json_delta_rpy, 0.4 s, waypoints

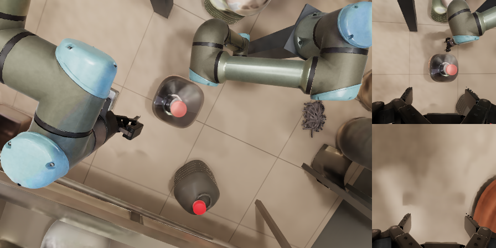R -227 -54 85, -8 23 -97, -100 -3 7, 87. L -468 168 940, 8 -12 -99, 0 -99 12, 87. Camera -314 85 1531, -18 -14 -97, 43 -90 5

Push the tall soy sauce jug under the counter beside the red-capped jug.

{"right": {"position": {"x": -0.1, "y": 0.4, "z": 0.2}, "rotation": {"roll": -0.3, "pitch": -0.9, "yaw": 0.0}}, "left": {"position": {"x": 24.5, "y": -9.7, "z": -187.9}, "rotation": {"roll": -0.5, "pitch": -19.1, "yaw": 2.6}}}
